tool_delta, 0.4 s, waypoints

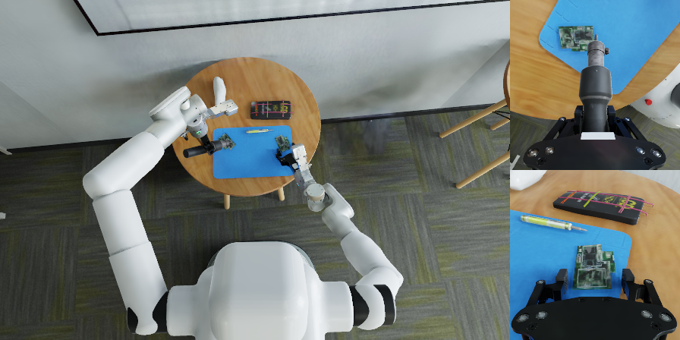R 100 1305 489, -33 42 85, 93 0 36, 55. L -185 1180 448, 4 100 -6, 62 -8 -78, 29. Camera 1319, -1 95 30, 100 2 0

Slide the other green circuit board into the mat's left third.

R499499501500500500482 L502502500500500500471
